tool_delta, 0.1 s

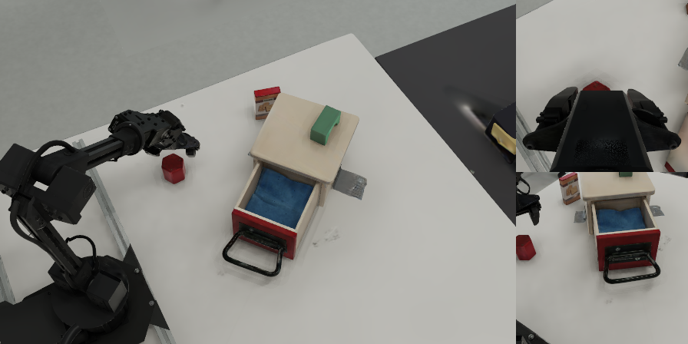R -156 890 591, 2 93 38, 100 -1 -3, 55. Camera 977, -1 85 52, 100 1 0

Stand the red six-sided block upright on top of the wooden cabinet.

R497493507501499497501
